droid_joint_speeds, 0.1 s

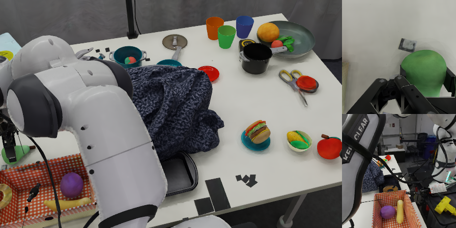R joints 12 54 20 -86 -6 134 111, 593 364 31, -14 17 -98, 98 15 -12, 53. Camera -175 33 965, 64 -17 -75, -25 -97 0

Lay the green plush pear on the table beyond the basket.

[0.00, 0.00, 0.00, 0.00, 0.00, 0.00, 0.00, 0.85]
